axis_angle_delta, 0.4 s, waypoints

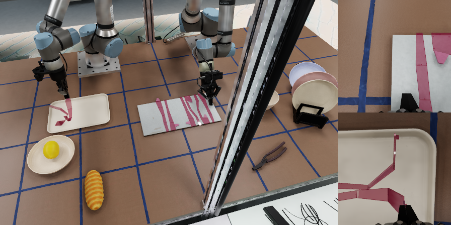R 351 -534 70, 14 1 -99, -99 1 -14, 2. L 542 183 24, 58 0 -81, 0 -100 1, 0. Camera 1324 -241 918, -65 16 -75, 25 97 0

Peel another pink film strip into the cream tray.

right position: 0.0 0.0 0.0; rotation: -0.30 0.61 -0.73 0.1; gripper: 3.6
left gripper: 0.1
